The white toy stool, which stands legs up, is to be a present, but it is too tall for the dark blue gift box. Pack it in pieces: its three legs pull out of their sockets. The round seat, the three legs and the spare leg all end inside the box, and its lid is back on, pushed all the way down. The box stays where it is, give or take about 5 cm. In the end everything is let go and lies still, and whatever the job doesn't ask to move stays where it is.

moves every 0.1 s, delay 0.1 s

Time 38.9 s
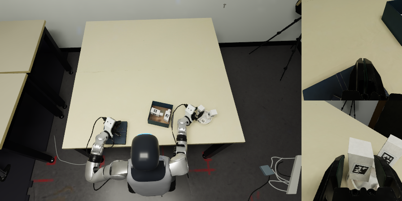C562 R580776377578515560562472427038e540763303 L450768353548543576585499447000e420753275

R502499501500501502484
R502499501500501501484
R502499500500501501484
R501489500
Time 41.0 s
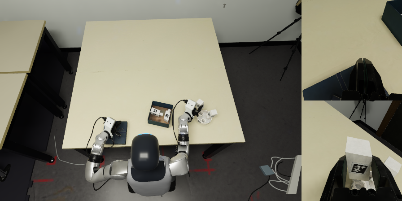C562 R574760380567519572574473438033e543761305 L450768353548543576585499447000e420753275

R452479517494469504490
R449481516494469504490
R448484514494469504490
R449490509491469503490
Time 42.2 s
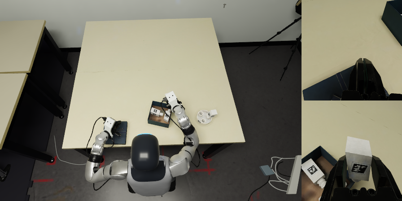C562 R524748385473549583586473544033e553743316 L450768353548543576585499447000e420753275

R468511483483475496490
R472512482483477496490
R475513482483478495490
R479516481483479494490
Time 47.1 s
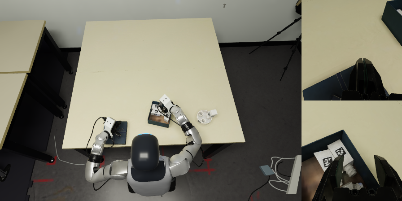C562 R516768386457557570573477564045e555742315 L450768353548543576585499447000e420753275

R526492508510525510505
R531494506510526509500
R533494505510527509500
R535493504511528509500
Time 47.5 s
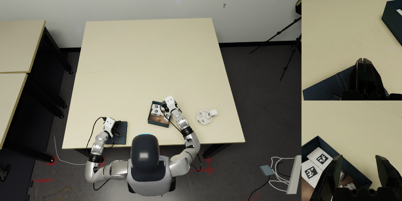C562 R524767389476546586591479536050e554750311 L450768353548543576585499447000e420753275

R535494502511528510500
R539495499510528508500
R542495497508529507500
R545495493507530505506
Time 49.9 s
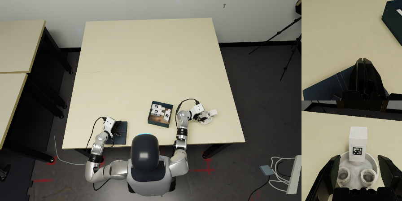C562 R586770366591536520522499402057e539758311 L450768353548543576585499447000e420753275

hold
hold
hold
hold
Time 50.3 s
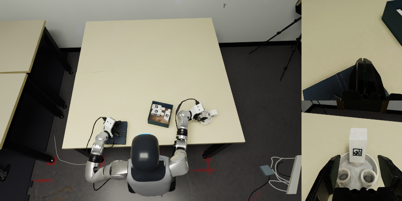C562 R586770366591536521522499403057e539758311 L450768353548543576585499447000e420753275

hold
R511508502
R521516505
R526518505
R525515504
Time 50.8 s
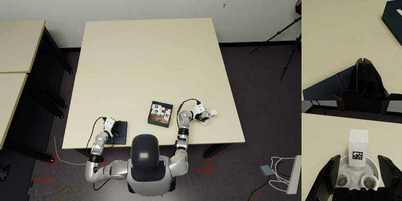C562 R590773367592534521523498403057e541757312 L450768353548543576585499447000e420753275

R523509504
R523507504
R514505502500500500460
R506504500499501500460
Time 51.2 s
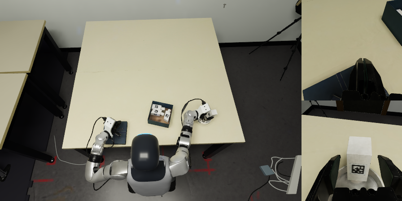C562 R598775369592534520522498403050e544753315 L450768353548543576585499447000e420753275

R500502501500500501472
R500501501500500501482
R500501501500500501482
R500501501500500501482
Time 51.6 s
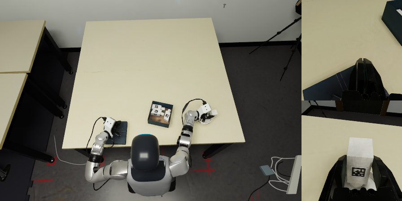C562 R599776369592534520522498403035e544752315 L450768353548543576585499447000e420753275

R500490500
R499479500
R499470501
R499468501
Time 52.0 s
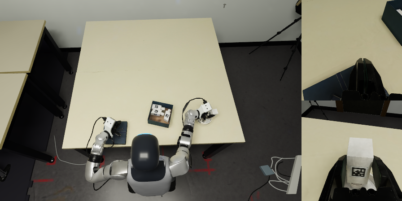C562 R599772369592534521523498403035e545752315 L450768353548543576585499447000e420753275

R500480500
R499491501
R499498501
hold
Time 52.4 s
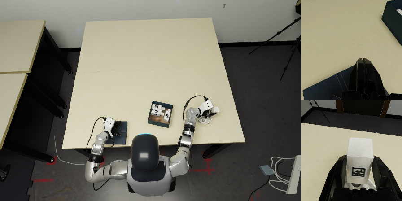C562 R599766369592534521523497403035e546751315 L450768353548543576585499447000e420753275

hold
hold
hold
hold
hold
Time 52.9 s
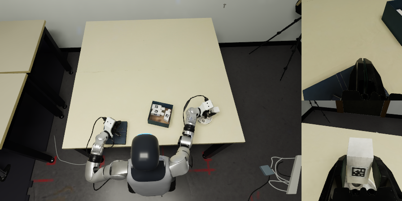C562 R599766369592535520523498403035e546751315 L450768353548543576585499447000e420753275

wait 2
R491494506500493500490
R483489512500485499490
R472483519501476499490
R465481524500471499490
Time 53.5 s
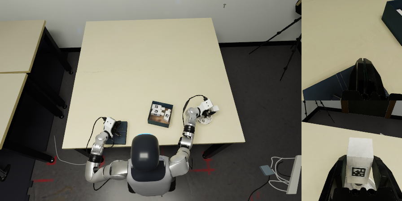C562 R596763371590534529531499405035e546753313 L450768353548543576585499447000e420753275

R460480526500469499490
R460481525500468499490
R460483522500468499490
R460485520499469499490
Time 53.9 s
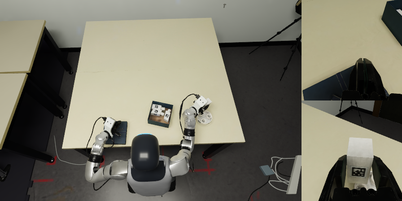C562 R583755380574532560563499423035e548754310 L450768353548543576585499447000e420753275

R457489518498469499490
R457492515497469499490
R456495511495470499490
R456497509494470498490
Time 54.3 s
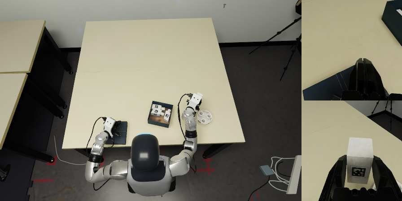C562 R569749386548531582587496451035e552753310 L450768353548543576585499447000e420753275

R454500507493470498490
R453500505493470498490
R451502503492470498490
R451504501492471498490
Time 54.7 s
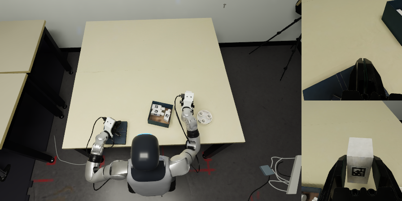C562 R552748388517536592598490486035e556749310 L450768353548543576585499447000e420753275

R453505499492471498490
R453504497492471498490
R458504494491472497490
R462505492490473497490
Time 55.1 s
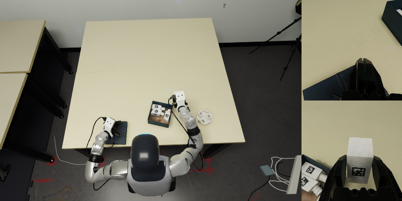C562 R535748387485544588596485524035e558743312 L450768353548543576585499447000e420753275

R468505490489476497490
R472504489489478497490
R476504488489479497490
R478504488489480496490
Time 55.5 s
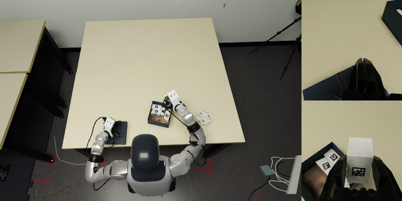C562 R522748382462556574582485555035e559735315 L450768353548543576585499447000e420753275

R479503489490481496490
R479501488490481496490
R481501488491481496490
R481501489491482496490
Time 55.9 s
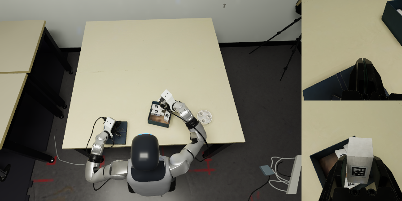C562 R513749377449567554564488576035e558728318 L450768353548543576585499447000e420753275

R482505489491481496490
R483507489490481496490
R484519487489479495490
R485529486488478494490
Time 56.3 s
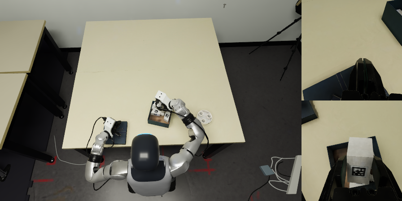C562 R507751371443576532542494590035e554723321 L450768353548543576585499447000e420753275

R490536490490484494490
R494536495493491494490
R496536501497497494490
R497538503498500493490
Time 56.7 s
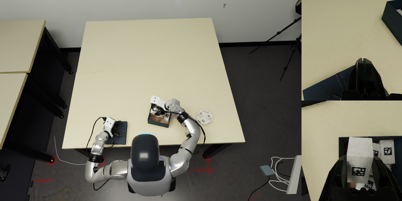C562 R503764366446584511524502597035e549725324 L450768353548543576585499447000e420753275

R498537505499501493490
R499535505499502493490
R501527505498502490490
R503520505497502487490
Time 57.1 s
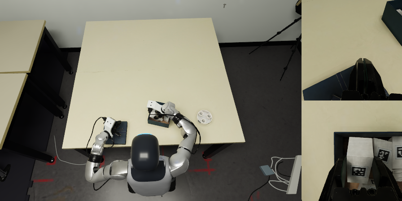C562 R502778365455589508523503597035e545730325 L450768353548543576585499447000e420753275

R504515505497502485490
R506514504497502485490
R505509503498503491514
R504503503499503496510
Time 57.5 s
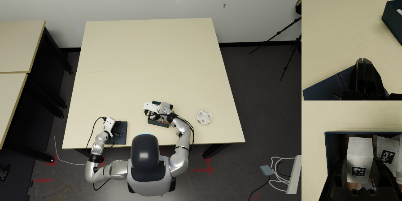C562 R502784366471596505522502598035e538730327 L450768353548543576585499447000e420753275

R503500503500503500507
R500499503
R499498503
R499498503
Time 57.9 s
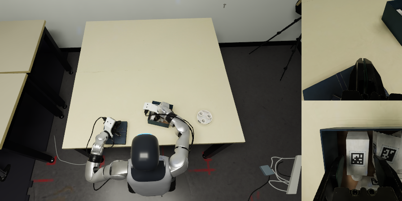C562 R504784366474596505523502597044e537730328 L450768353548543576585499447000e420753275

R499498503
R499499502
hold
hold
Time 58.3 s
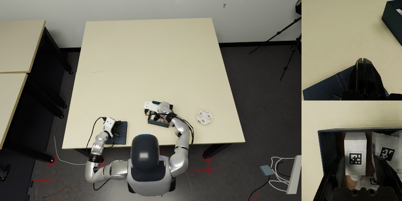C562 R504784367473596506525501597044e537730328 L450768353548543576585499447000e420753275

hold
R500489500500499502500
R500478500501500505500
R501474501503500512500
R499476501505500518500
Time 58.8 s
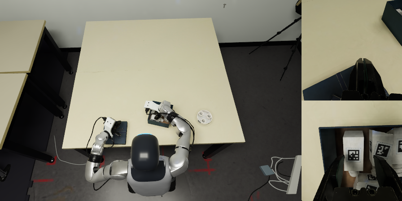C562 R505780367470595507525501597044e539729327 L450768353548543576585499447000e420753275

R497479501506499522500
R496478502506498523500
R500475503506501521500
R506472504505505518500
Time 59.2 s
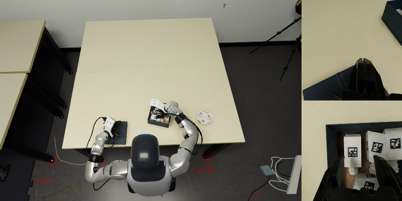C562 R506775368450586512526502596044e549730324 L450768353548543576585499447000e420753275

R521473504504515513500
R534476504502522509500
R545484502500526506493
R548490502500527506492
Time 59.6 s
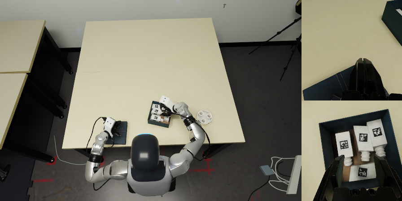C562 R517768370444579526545502589042e558729318 L450768353548543576585499447000e420753275

R551493500500527505490
R552493500501528505494
R555493499501528503492
R557494497501528503494
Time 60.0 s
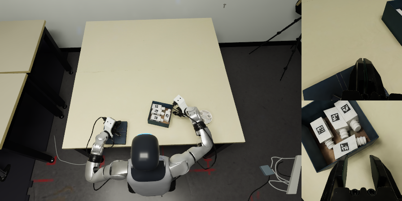C562 R537768370454578543572504569031e566729309 L450768353548543576585499447000e420753275

R559498495501528501494
R560504494501529501500
R559512492502528500500
R559518491502528499500
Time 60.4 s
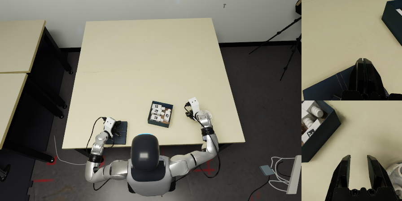C562 R558771368473579555591504540024e571729301 L450768353548543576585499447000e420753275

R548516494503522499500
R538511497503518499500
R521505499502510500500
R510501499501505501500
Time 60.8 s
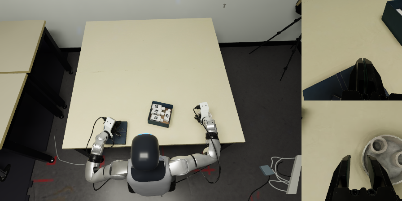C562 R574777366490578561599501516024e572731297 L450768353548543576585499447000e420753275

R503498499
R500498500
R500499499
hold
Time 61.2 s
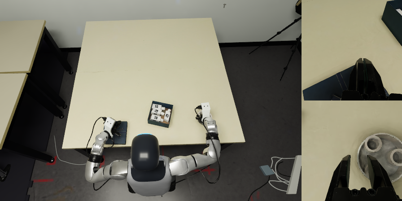C562 R575778366491578562599501514024e572732296 L450768353548543576585499447000e420753275

hold
hold
hold
hold
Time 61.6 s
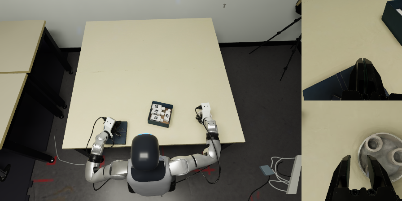C562 R575777366490578562599502513024e572732296 L450768353548543576585499447000e420753275

hold
R500510504500499499500
R500521508
R501527507499498499500
R503526504499498498500
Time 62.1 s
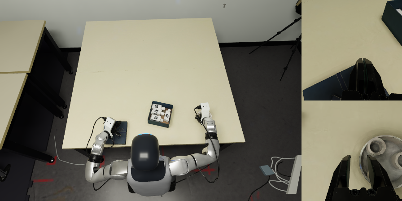C562 R574781368489577563599503514024e571734298 L450768353548543576585499447000e420753275

R503521502
R502519502
R501517502
R500517502
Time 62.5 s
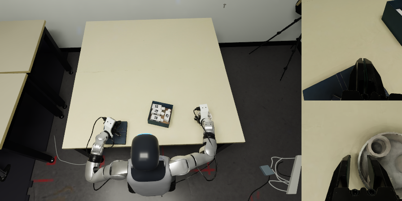C562 R575788369489577563599502515024e569738300 L450768353548543576585499447000e420753275

R500512500499499499476
R500507500499499499476
R500503500499499498489
R499503499498499499495
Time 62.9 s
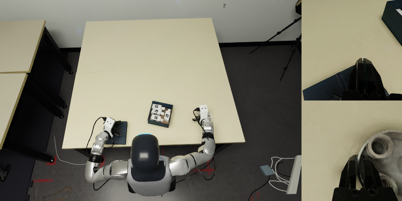C562 R575791369489577563599502515006e568739301 L450768353548543576585499447000e420753275

R498503499499499499495
R498503499499499499495
R498491500
R499480499
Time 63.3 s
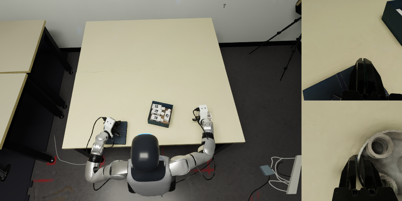C562 R575791369489577563599501515006e569739301 L450768353548543576585499447000e420753275

R499470500
R498465502
R498476502
R498487502
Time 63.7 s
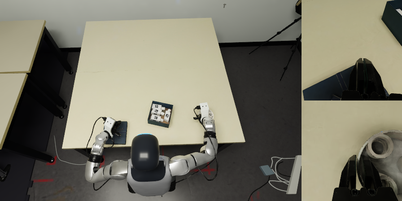C562 R575783369490579561599500516006e570735300 L450768353548543576585499447000e420753275

R498494502
R499494502
R500495502
R501495502
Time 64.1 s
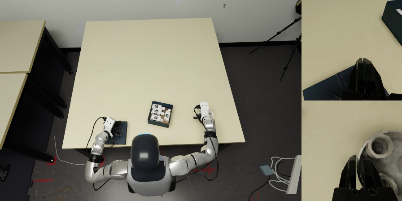C562 R575781369489578561599501516006e571734300 L450768353548543576585499447000e420753275

R501497501
R501498501
hold
hold
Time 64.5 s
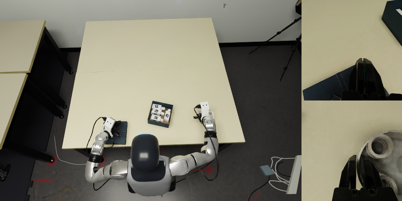C562 R575780369489578562599501516006e571734300 L450768353548543576585499447000e420753275

hold
hold
R488490501500497500495
R476481501500494500495
R456468501500489500495
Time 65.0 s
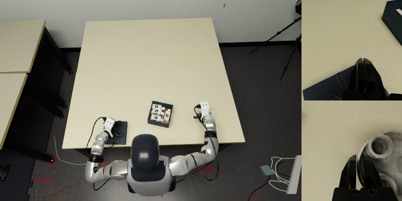C562 R574779369489578562599501517006e571733300 L450768353548543576585499447000e420753275

R443462500499486501495
R428466499499483501495
R421475497498482500495
R417490496498481500495
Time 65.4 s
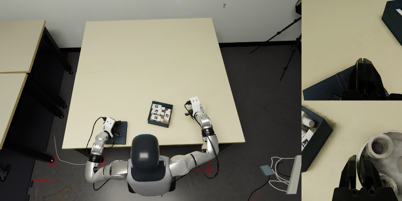C562 R554766370478577560594501533006e570730302 L450768353548543576585499447000e420753275

R418498496498482500495
R418504495498482499495
R416505495498481498495
R421511495498481498495
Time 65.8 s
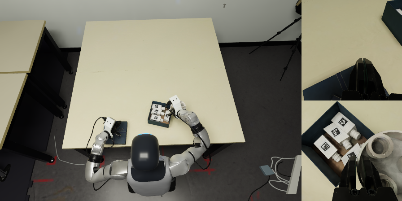C562 R524763369465576554585502553006e562734313 L450768353548543576585499447000e420753275

R428518496498483498495e466504526
R453530497498489498495e479506513
R472536499499493498495
R488538500500496499495
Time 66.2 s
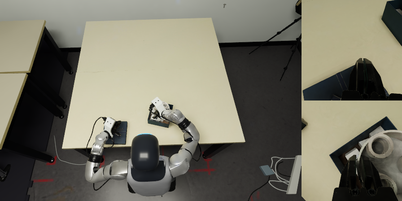C562 R502769368456578545574502567006e552737320 L450768353548543576585499447000e420753275

R494535501
R497526501
R495519500
R495510500502499499514
